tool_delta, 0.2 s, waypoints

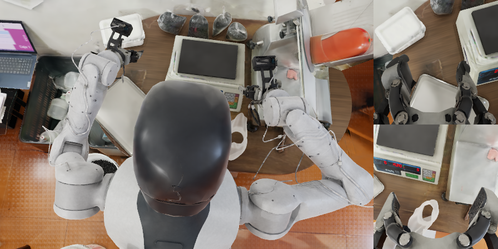R 255 887 415, -7 75 66, 100 2 9, 120. L -199 951 599, 26 65 71, 93 4 -37, 73. Camera 1198, 1 95 30, 100 -1 0

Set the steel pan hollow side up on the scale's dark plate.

R501505458498485498500 L454520526490487509498
